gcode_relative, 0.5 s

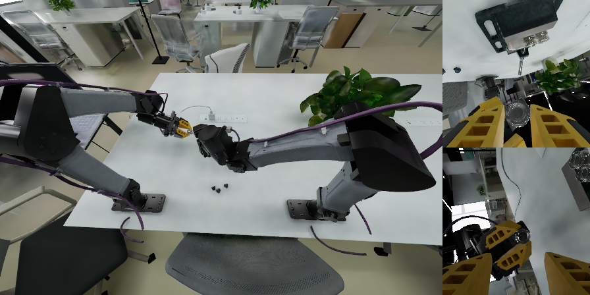R 241 114 162, 74 59 -33, -30 -15 -94, 46. L 279 173 136, -2 -86 -50, 93 -21 32, 20. Camera -79 2 554, 55 4 -83, 4 -100 -2

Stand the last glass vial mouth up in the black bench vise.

T1 G91 G1 X-0.4 Y-0.3 Z0.2 A0.0 B0.0 C0.0 S45.9
T2 G91 G1 X0.7 Y0.2 Z0.1 A-0.2 B-0.1 C-0.2 S15.5
